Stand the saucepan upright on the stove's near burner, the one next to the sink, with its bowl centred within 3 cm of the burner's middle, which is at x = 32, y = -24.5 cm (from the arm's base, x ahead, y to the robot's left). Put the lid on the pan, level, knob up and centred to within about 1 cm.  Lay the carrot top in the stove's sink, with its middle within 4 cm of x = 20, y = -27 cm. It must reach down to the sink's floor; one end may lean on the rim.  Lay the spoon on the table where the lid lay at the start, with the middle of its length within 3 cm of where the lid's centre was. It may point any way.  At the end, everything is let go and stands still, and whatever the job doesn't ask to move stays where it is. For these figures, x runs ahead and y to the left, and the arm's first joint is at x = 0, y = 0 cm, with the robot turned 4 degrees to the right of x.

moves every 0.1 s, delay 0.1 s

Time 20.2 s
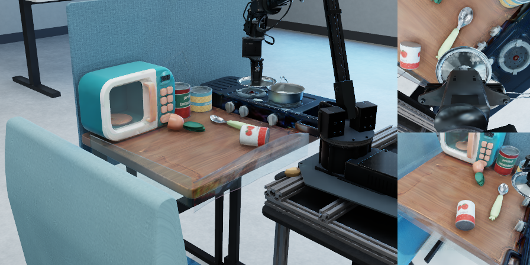C522 R541584561500600502493502400012

R542498523
R537502520
R526507513
R518512508
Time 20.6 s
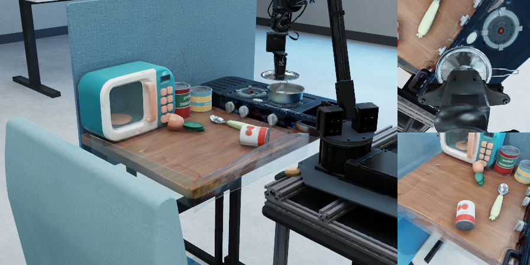C522 R555586568500600501491501400012

R509509504
R504506502
R502502501
R502499501
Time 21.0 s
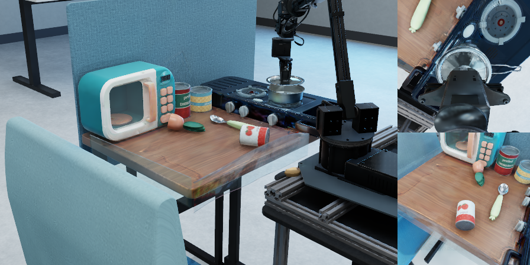C522 R556589569500600501491501400012

R502498501
R502498501
R502498501
R502498501
R502498501
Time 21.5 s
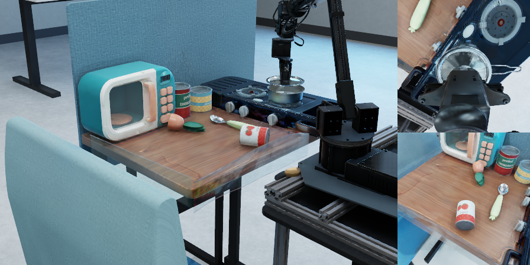C522 R556589569500600501492501400012

R502499500
hold
hold
hold
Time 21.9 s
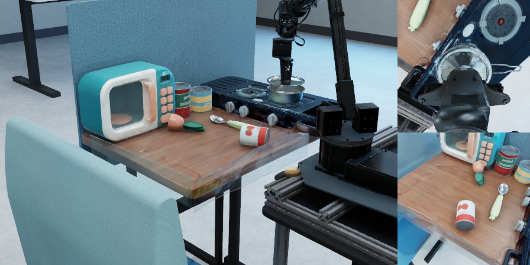C522 R556589569500600501492501400012

R500502499
R501504499
R501506499
R502508498
R501507498
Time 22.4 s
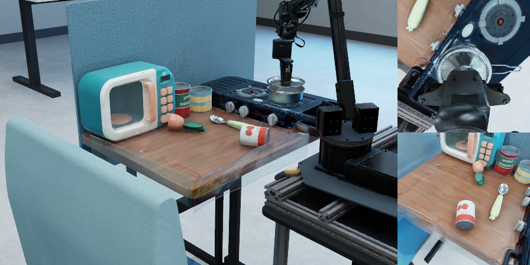C522 R557590569500600502492502400012

R501508499
R500508499
R500509498
R500508499
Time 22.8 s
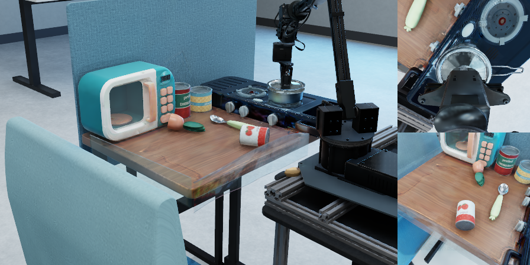C522 R557592569500600503492503400012

R500508499
R500509499
R500509499
R500500500
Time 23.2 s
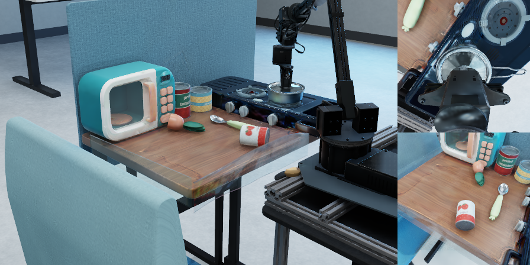C522 R557593570500600503492503400012

R500500500500500500490
hold
R500503499
R500502500499500500540
R500502499499500500540
R500502499500500500532
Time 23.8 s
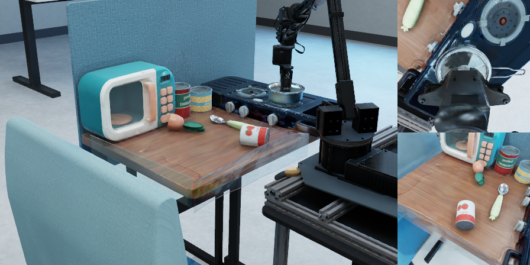C522 R557593570500600503492503400039

R499501500500500500513
R500501500
hold
hold
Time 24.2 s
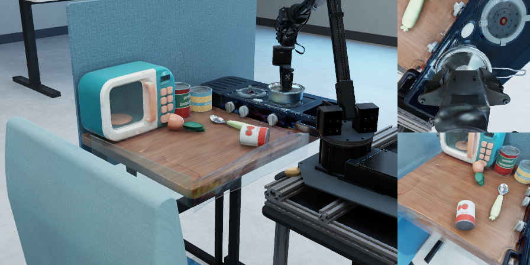C522 R557594570500600503492503400051

hold
R500494500
R499488501
R489483499
R479480495
R463485488502502503500
R445488482504504507500
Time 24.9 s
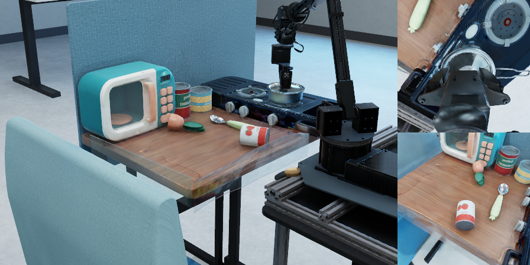C522 R552590567499600501489501401051

R436494476504506510500
R434501473504507512500
R434502473504507512500
R435502472503507512500
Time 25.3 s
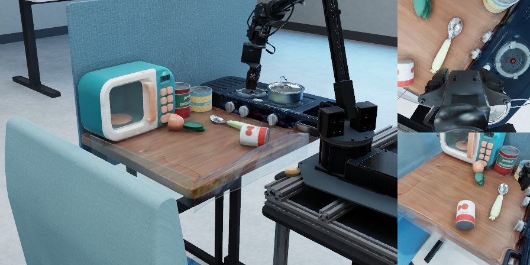C522 R528591559485599507477503403051

R435503472503507513500
R436503471502507513500
R442507474501505511500
R447511477501503508500
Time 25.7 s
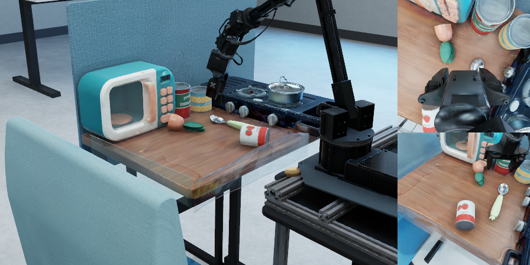C522 R504593550469594513466502406051

R460517484500501504500
R470521490
R482519495
R489512499
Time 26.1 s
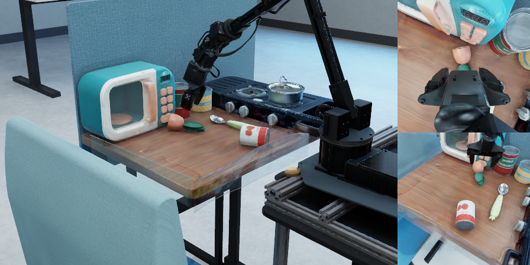C522 R494600546467593513465501406051

R493504499
R495500499
R495498499
R495498499
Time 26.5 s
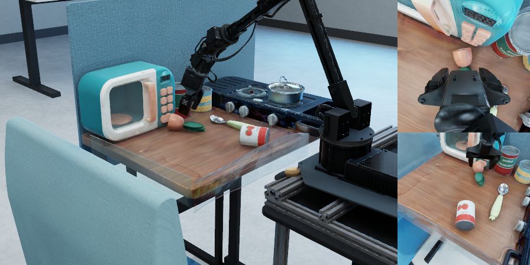C522 R493602546467593513465501406051

R495498499
R495498499
R496499498
R498500500
hold
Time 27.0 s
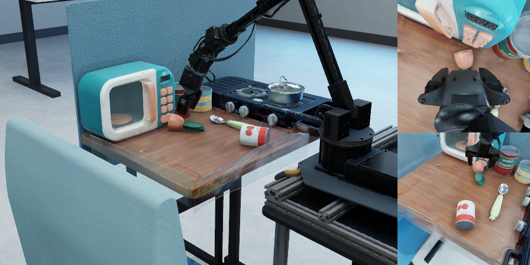C522 R492601545466593513465501406051

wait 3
R498504500
R496507501
R494514502
R491519503
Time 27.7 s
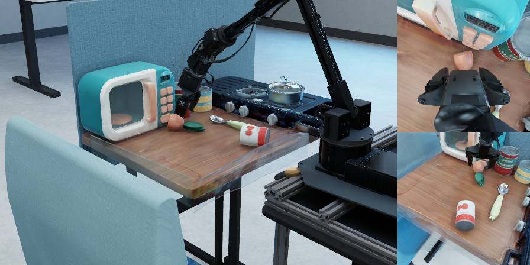C522 R491604546465593514465501406051

R491519503
R493518502
R495512501
R497507501
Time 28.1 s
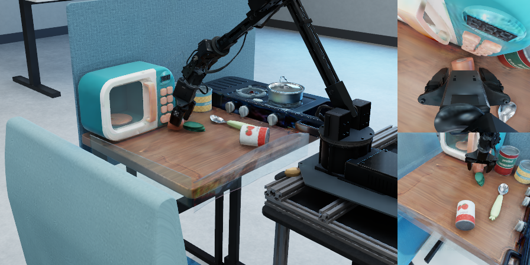C522 R488610547466593513465500406051

R499503501
hold
hold
hold
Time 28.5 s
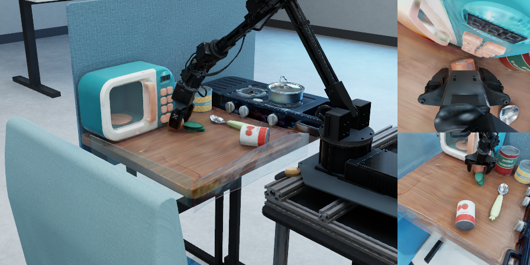C522 R487611547466593513465500406051

hold
R499500499500500500460
R499500500501499500460
R500500500500500500462
R500500499500500500463
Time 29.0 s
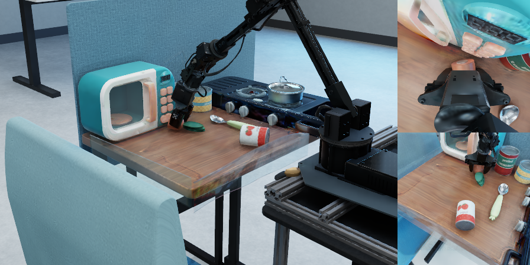C522 R487611547466593514465501406038

R500500500500500500463
R500499500500500500463
R502493500
R502487499
R507470499
R510456499
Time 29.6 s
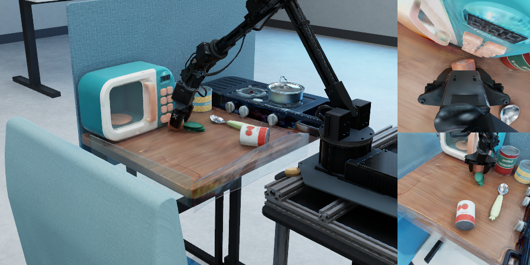C522 R487609546466593511465499406038

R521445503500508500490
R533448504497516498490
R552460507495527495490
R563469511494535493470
